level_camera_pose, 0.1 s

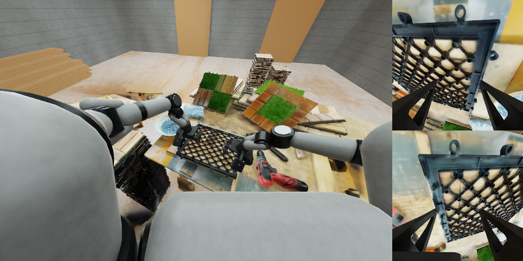R 184 518 308, -23 97 10, -87 -25 41, 90. L -27 517 407, 22 97 -9, -89 23 39, 90. Base. Camera 597, 0 72 69, 100 0 0
R546630327477597510413475541090 L493629352522597491411523539090 B500500500

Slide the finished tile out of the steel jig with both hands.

R546630327477597510413475542090 B491504500
